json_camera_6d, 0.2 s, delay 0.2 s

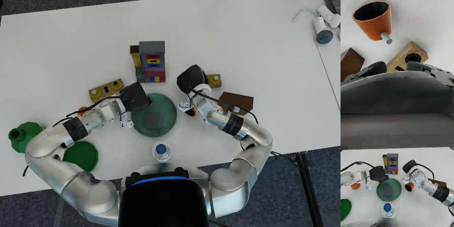R 88 -100 692, 27 7 96, -69 -68 24, 28, tips -23 63 122, -23 105 122, -53 48 55. L -121 -44 694, -14 7 99, 97 -21 15, 17, tips 23 69 120, 27 102 117, 58 47 55. Camera 725, 0 -29 -96
{"right": {"position": [0.088, -0.100, 0.692], "rotation": [-0.674, 0.727, 0.131, -0.689, -0.683, 0.243], "gripper": 0.028, "thumb": [-0.023, 0.063, 0.122], "index": [-0.023, 0.105, 0.122], "middle": [-0.053, 0.048, 0.055]}, "left": {"position": [-0.121, -0.044, 0.694], "rotation": [-0.221, -0.974, 0.040, 0.966, -0.213, 0.148], "gripper": 0.017, "thumb": [0.023, 0.069, 0.120], "index": [0.027, 0.102, 0.117], "middle": [0.058, 0.047, 0.055]}}

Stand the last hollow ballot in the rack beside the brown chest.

{"right": {"position": [0.087, -0.107, 0.684], "rotation": [-0.680, 0.719, 0.147, -0.687, -0.694, 0.214], "gripper": 0.036, "thumb": [-0.023, 0.063, 0.122], "index": [-0.023, 0.104, 0.122], "middle": [-0.053, 0.048, 0.055]}, "left": {"position": [-0.089, -0.051, 0.698], "rotation": [-0.278, -0.957, -0.081, 0.953, -0.286, 0.100], "gripper": 0.007, "thumb": [0.023, 0.069, 0.120], "index": [0.027, 0.103, 0.117], "middle": [0.058, 0.047, 0.055]}}
